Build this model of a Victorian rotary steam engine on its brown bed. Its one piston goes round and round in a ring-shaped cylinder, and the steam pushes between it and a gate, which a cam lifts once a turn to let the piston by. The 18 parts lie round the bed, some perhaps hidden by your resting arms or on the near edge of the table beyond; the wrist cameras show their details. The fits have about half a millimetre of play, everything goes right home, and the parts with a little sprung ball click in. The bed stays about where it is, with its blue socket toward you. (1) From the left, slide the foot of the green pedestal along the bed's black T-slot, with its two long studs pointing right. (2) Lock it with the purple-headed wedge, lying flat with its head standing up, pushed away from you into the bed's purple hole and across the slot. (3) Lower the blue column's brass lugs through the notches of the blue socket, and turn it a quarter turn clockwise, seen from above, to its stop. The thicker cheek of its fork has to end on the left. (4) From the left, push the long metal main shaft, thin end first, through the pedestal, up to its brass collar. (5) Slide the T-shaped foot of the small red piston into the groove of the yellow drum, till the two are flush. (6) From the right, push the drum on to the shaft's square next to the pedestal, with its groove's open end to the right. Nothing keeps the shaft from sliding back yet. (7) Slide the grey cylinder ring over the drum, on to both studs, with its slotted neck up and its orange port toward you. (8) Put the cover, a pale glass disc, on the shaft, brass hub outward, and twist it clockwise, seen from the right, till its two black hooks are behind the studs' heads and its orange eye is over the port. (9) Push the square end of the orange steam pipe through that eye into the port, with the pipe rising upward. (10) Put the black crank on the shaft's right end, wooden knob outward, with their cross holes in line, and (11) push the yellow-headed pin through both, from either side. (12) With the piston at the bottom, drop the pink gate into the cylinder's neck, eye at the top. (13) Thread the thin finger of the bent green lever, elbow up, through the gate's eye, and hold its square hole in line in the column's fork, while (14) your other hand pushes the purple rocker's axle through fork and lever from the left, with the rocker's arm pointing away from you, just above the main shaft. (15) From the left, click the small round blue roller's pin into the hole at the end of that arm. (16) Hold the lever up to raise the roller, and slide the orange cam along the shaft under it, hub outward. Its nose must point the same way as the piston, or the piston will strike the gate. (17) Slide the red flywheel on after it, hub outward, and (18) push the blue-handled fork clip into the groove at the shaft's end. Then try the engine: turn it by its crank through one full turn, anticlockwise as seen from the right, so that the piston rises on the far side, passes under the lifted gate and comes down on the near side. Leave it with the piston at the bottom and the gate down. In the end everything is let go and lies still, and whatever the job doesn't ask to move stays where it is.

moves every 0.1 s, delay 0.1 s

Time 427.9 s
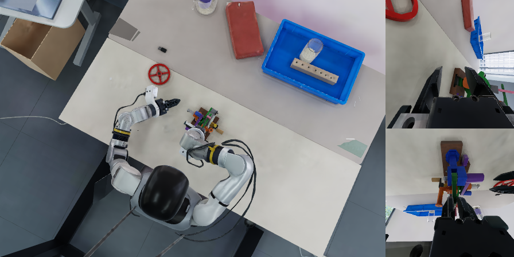C580 R507833311522589539415499552007e534774272 L482854345571554546564424491043e430833286

L483504522506489522500
L484504522506489521500
L486504521506489521500
L485504521506489521500
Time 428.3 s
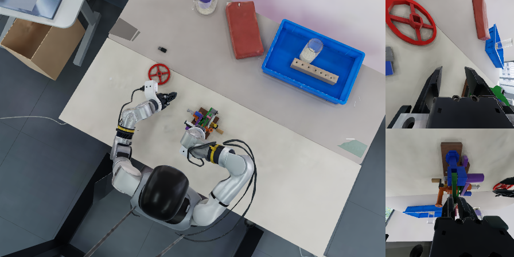C580 R507833311522590539415498552007e534774272 L477855352549566557582443496043e433833289

L485504521506489521500
L484504522506489522500
L484506521506489522500
L483506521506489522500
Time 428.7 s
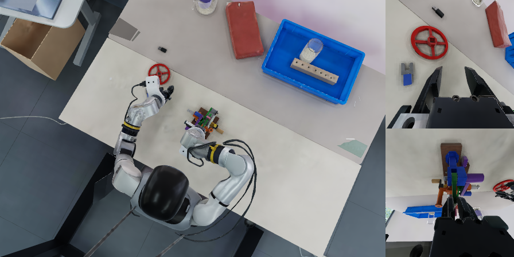C580 R507833310522590538415498552007e534774272 L473856359528570566592461502043e437832292

L488504514504493515500
L489503513503493514500
L490503512503493513500
L489502514504493514500
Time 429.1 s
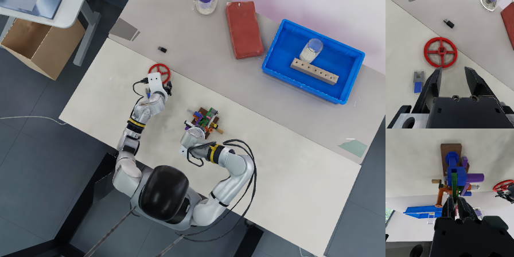C580 R507833310522590538415498552007e534774272 L470857364510571570597478508043e440830294

L491502509503495510500
L493501508503496509500
L494500508503496508500
L494499509503496508500
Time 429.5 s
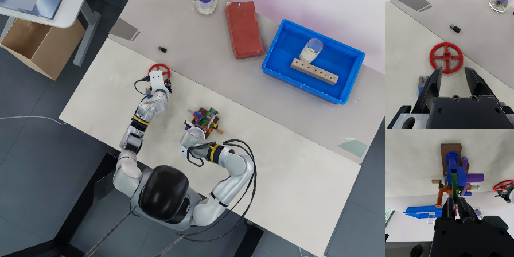C580 R507833310522590538415498552007e534774272 L467858367497569572599490514043e443828296

L493499509503496509500
L494499509503496509500
L495499507503497508500
L496499504502498505500
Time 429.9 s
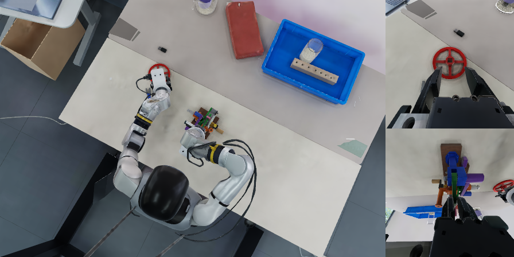C580 R507833310522590538415498552007e534774272 L466858369489567573598497517043e445827298

L497498503502499503500
L499496502
L500496502
L500496502
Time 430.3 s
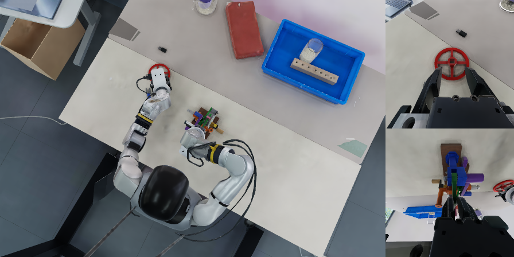C580 R507833310522590538415498552007e534774272 L465859370486566573598500519043e445827298

L501496502
L500497502
hold
hold
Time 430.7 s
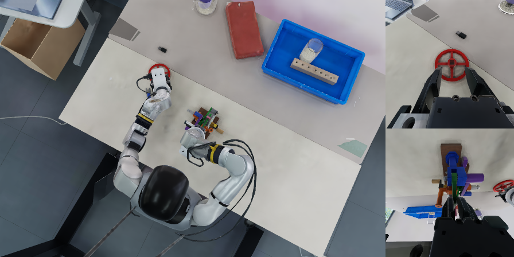C580 R507833310522590538415498552007e534774272 L465858370485565574598500519043e446827298

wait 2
R500500500500500500514 L498506506
R501500500500500500512 L497513512
R501501500500500500509 L495521514
L494525512
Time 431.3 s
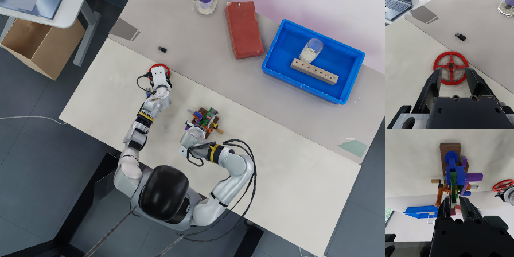C580 R507833311521590538415498552018e534773272 L464860374486565575598500519043e447825300

R499494496 L496519507
R498488494 L496511502
R496485492 L498505499
R496491493 L501502499
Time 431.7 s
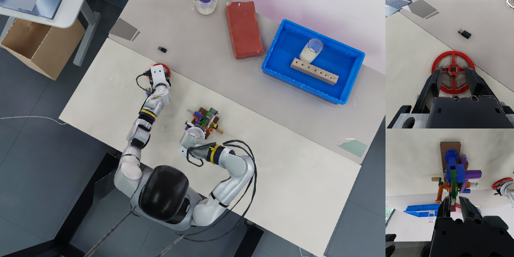C580 R507829310522589540415497553018e534772271 L463864375485565574598500520043e450823301

R497493494 L500502499500501500460
R497494495 L500502499500501500460
R497492495 L500502499499501500471
R497493494 L499502499499500501479
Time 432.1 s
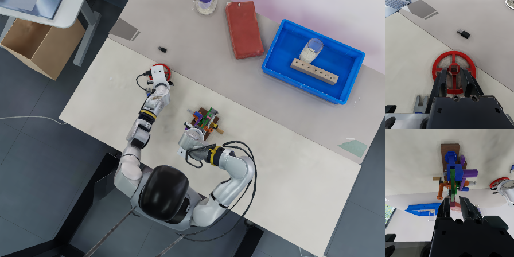C580 R506827309522589539415498552018e534770270 L463864375486565575598500519022e450823301

R498493494 L499502499499500501479
R497493495 L499502499499500500479
R498495496
R498498497e496493498
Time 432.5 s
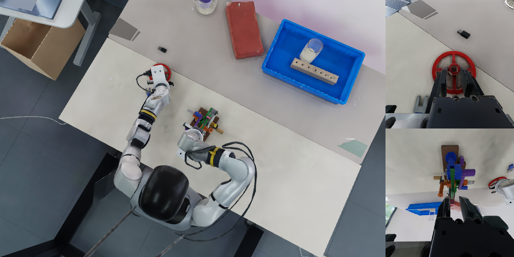C580 R505824308522589539415497552018e534769269 L464864375486565575598500519022e450823301

R500500498e497494498
R501502497
R500503497
R500502498
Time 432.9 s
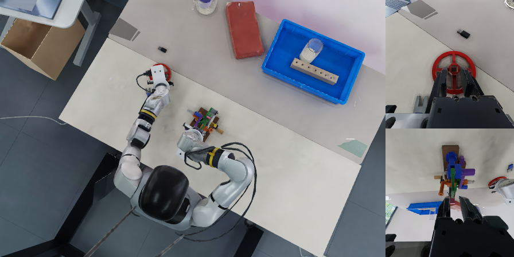C580 R505824307522589539415498552018e533767268 L464864375486565575598500518022e450823301

hold
hold
R505501495500504505483 L502486496499501497490
R510502491500509512483 L504472493499503493490
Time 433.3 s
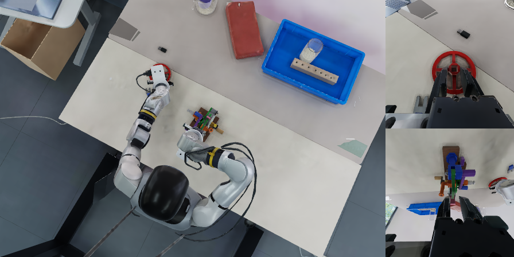C580 R505824307521590539415497553008e535768267 L463864375486566574598501518022e448824301

R509502492500508511493 L506471494500503492490
R506502492501508512500 L514475494501506486490
R506502491501509514500 L515486490499507482490
R509504490502513518500 L514488486499507479490
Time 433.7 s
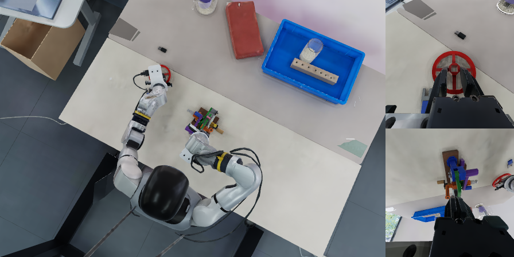C580 R509825304513592537423487562000e540769263 L464859372495569572599492515022e444825299

R506506491502512518500 L517486486499508477490
R504508492502512518500 L517485486499508476490
R503508493502512518500 L516486487499508476490
R502509494501513518500 L516486486499508476490
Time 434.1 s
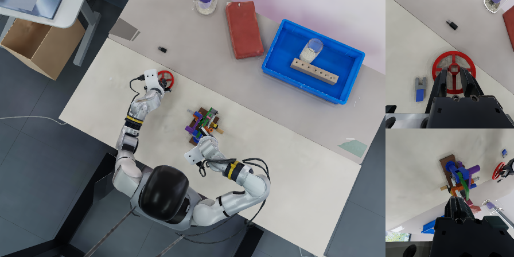C580 R513827301499593537439470573000e547773256 L468859366517571568595470507022e438829295

R501509494501513518500 L515486486499508476490
R500510495502513518500 L515486486499508476490
R500510496502512518500 L514486486499507476490
R498512497502512518500 L514486485499507476490
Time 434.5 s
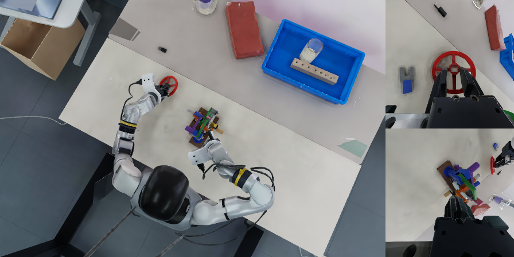C580 R514831298484590540463457582000e552778249 L473857359544566561583444500022e434831291

R497512497502512518500 L513486485499507476490
R496513497502512518500 L514486485499508477490e489502492
R496513498502513518500 L513486485498508477490e490501493
R494514499502513518500 L512487485498507477490
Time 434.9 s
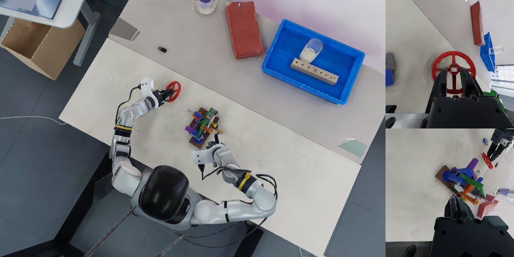C580 R514837298473585546487450586000e554782245 L477855353564554555567426496022e431832288

R493515499502512519500 L513490483497507476490
R493516499502512519500 L511489484497507476490
R493517500502513519500 L511489484497507476490
R492517502502513518500 L511489484496507476490
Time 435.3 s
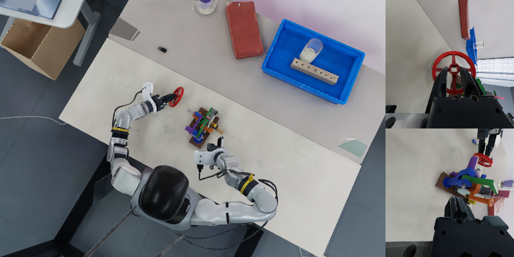C580 R512843297463577552512448585000e556788242 L482853347581538545545411494022e430833286

R491518502502513518500 L510489484497507477490
R488520503502513519500 L510490483496507477490
R487522504502513519500 L510492482496507477490
R486522505502512517500 L513494482496506480490
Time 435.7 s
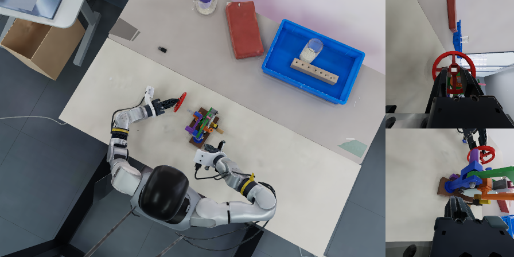C580 R509851298456567560537452580000e556795243 L485851341592517536520402496022e430834285

R489519505502510514500 L514496483497505484490
R491515504502508511500 L514495485499504487490
R494510503501505507500 L507497491500502492490
R495507501501503504500 L503498497500500496490
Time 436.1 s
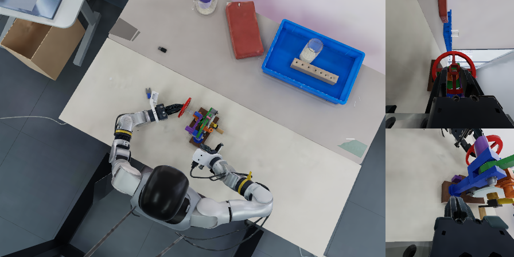C580 R506857299455560566551457574000e555802245 L490850336595504530505400498022e431835284

R496506500500501503500 L500498500
R496506498 L500498501
R497506499 L499497501
R496506498500500502500 L499497502
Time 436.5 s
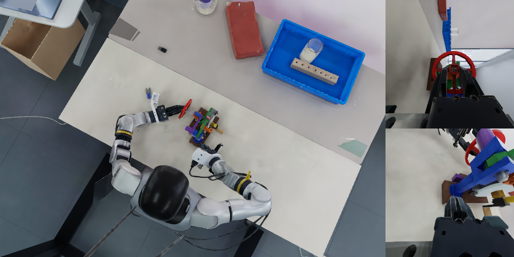C580 R506860300455559567553458574000e554805245 L490850335595504530505400499022e432835284

R496507498 L500496502
R496507498 L500496502
R498509497 L500497501
R499511495
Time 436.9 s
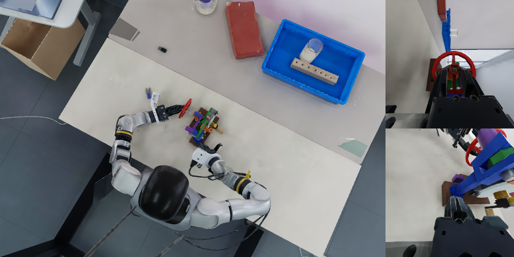C580 R505860301453556568554457572000e554806246 L490850336595503531504400498022e432835284

R499511494
R499510494497499499500
R499509494497499498500
R500509494497499498500
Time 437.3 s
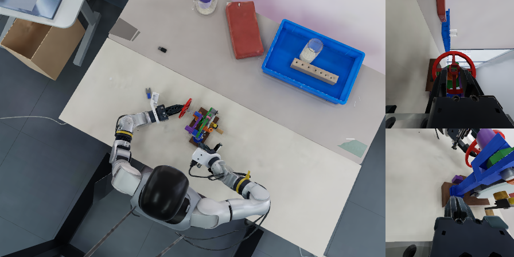C580 R505860301453554569555457571000e554807246 L490849336595503531503400498022e432835284

R500509494497500498500
R500509494497500498500
R500509494496500498500
R499509493496499498500
R499509493496499498500 L501500500500501499505
R500509494496500498500 L502501500500501498500
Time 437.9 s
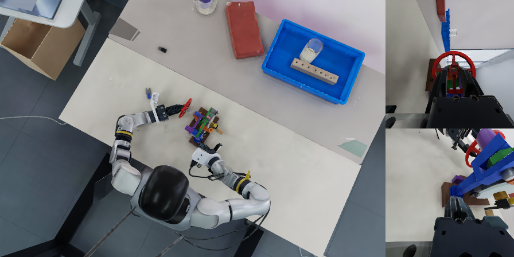C580 R505860301453554569555456571000e554807246 L490849336595501531502400498022e432835284

R500509494496500498500 L503503499
R500509494496500498500 L504504498
R500509494497500498500 L506502497
R500509494497500498500 L506502496
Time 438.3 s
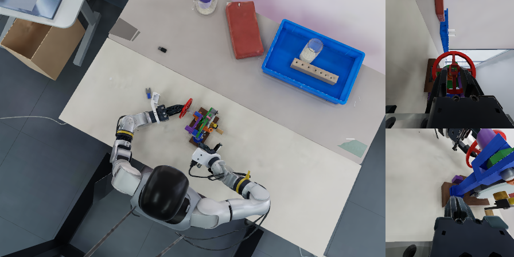C580 R505860301453554569555456571000e554807246 L491849336595499531500400498022e432835284

R500509494497499498500 L507502495
R500509493496499498500 L507502495
R499509494496499499500 L508501495
R500509494496500499500 L507501495
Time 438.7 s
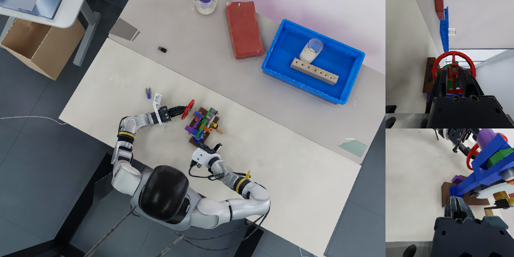C580 R505860301453554569555456571000e554807246 L493849334595500531501400498022e433836283

R500509494496500498500 L508501495
R500509494497500498500 L508500495
R500509494497499498500 L508500495
R500509494496499498500 L507500495
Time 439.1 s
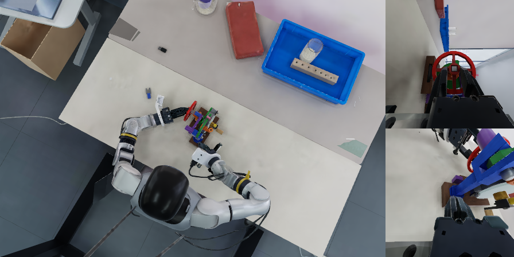C580 R505860301453554569555456571000e554807246 L495850333595500531501400498022e434837282

R499509493496499498500 L507500495
R500509494496500498500 L507501495
R500509494496500498500 L506501495500502500500
R500509494497500498500 L506501495
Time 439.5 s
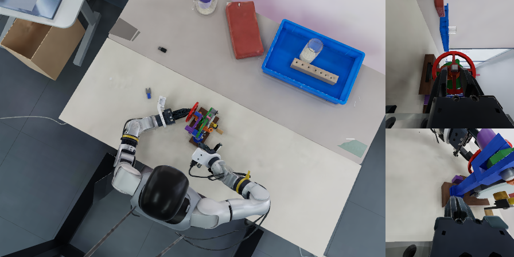C580 R505860301453554569555456571000e554807246 L497850332595500531501400498022e435838280

R500509494497500498500 L505501495
R500509494496499498500 L505500495500502501500
R500509493496499498500 L504500496
R500509494496500498500 L504501496
